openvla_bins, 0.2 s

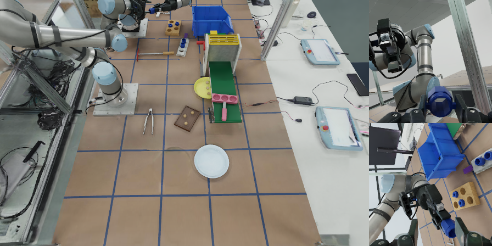R -210 -675 1119, 52 -42 75, -25 76 60, 50. L -197 -740 1257, -71 53 -46, -70 -45 55, 40. Camera 998, -1 -50 -87

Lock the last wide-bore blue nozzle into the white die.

128 128 128 128 128 128 145 138 134 110 124 102 134 0
